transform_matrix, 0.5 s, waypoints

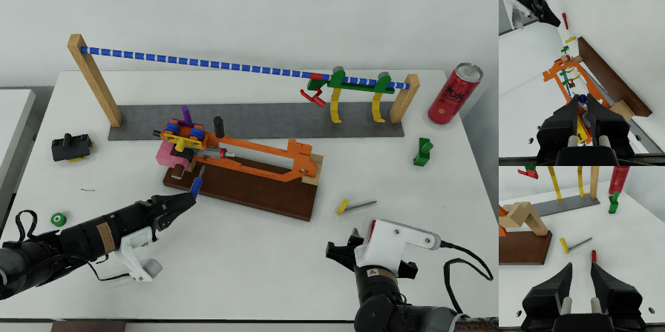R 218 -203 56, 75 -15 -64, -25 -97 -6, 29. L 256 113 129, 54 -77 -33, 18 49 -85, 13. Camera -4 -7 705, 50 2 -87, 1 -100 -1
right matrix: 0.613 -0.245 0.751 0.218 -0.203 -0.968 -0.150 -0.203 0.764 -0.061 -0.643 0.056; gripper: 0.029
left matrix: -0.820 0.180 0.544 0.256 -0.405 0.491 -0.772 0.113 -0.406 -0.853 -0.329 0.129; gripper: 0.013

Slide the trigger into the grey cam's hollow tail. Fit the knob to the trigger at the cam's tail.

right matrix: 0.602 -0.344 0.721 0.212 -0.232 -0.939 -0.254 -0.223 0.764 -0.015 -0.645 0.023; gripper: 0.030
left matrix: -0.820 0.181 0.543 0.256 -0.404 0.490 -0.773 0.113 -0.406 -0.853 -0.329 0.130; gripper: 0.000
